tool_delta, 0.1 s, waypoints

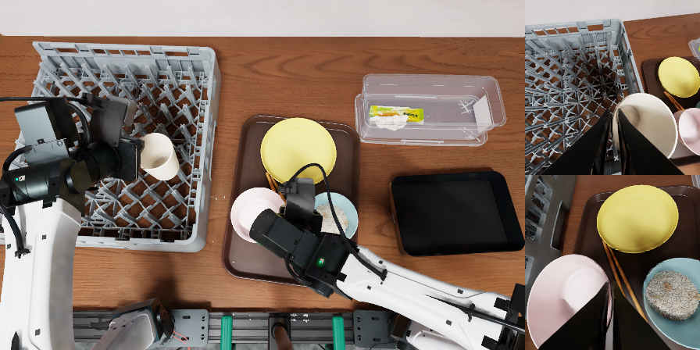R 44 702 169, -15 77 62, 98 18 1, 6. L -237 576 265, 21 77 60, 97 -7 -24, 9. Camera 791, 0 94 34, 100 1 0

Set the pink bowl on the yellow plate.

R514493492503501502494 L500500500500500500491
